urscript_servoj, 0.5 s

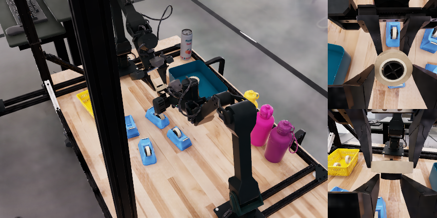R joints -4 111 53 44 -14 -4, 7 66 151, -15 96 -25, 99 16 1, 25. L joints -3 82 60 -32 -9 -9, 4 85 173, 11 -58 -80, -99 -16 -1, 50. Camera -449 -754 981, 35 62 -70, 87 -49 0
servoj([-0.0749, 1.9386, 0.9219, 0.7654, -0.2428, -0.0669]) # right
rq_move(175) # right
servoj([-0.0505, 1.4308, 1.0514, -0.5569, -0.1496, -0.1529]) # left
rq_move(95) # left

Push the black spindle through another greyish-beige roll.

rq_move(211) # right
servoj([-0.0478, 1.4343, 1.0464, -0.5492, -0.1466, -0.1502]) # left
rq_move(45) # left
